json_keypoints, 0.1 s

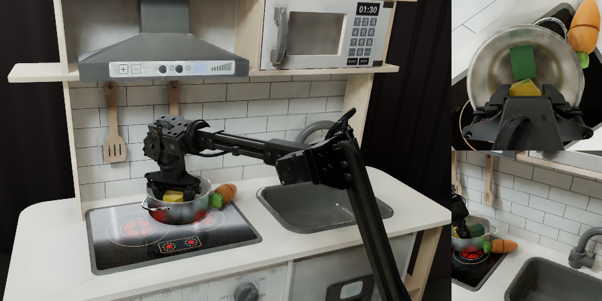R 405 146 41, 25 -22 -94, -61 -79 2, 38. Camera -188 336 384, 84 -40 -37, -42 -91 4
{"arm": {"points": [374.4, 171.7, 153.7, 422.8, 168.6, 40.1, 387.2, 122.4, 41.2]}}

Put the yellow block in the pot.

{"arm": {"points": [373.6, 171.3, 160.0, 427.1, 173.1, 47.1, 384.7, 118.2, 47.5]}}
